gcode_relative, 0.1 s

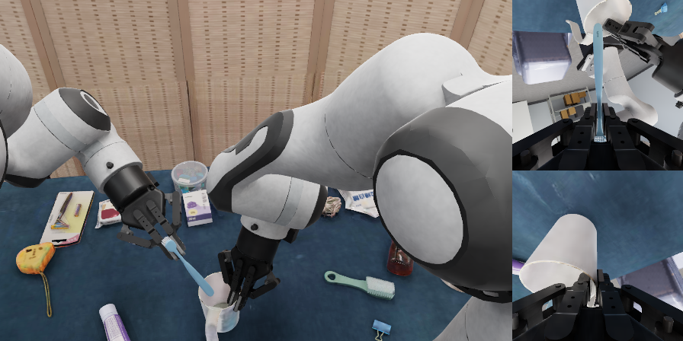R 284 -23 139, -40 32 -86, -56 -82 -5, 7. L 297 81 284, -68 -60 -42, 51 -80 32, 6. Camera -152 -30 850, 75 -4 -66, -5 -100 1

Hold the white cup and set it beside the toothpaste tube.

T1 G91 G1 X0.0 Y0.0 Z0.0 A0.0 B0.0 C0.0 S0.2
T2 G91 G1 X1.6 Y-4.3 Z-13.1 A0.0 B0.0 C0.0 S0.2
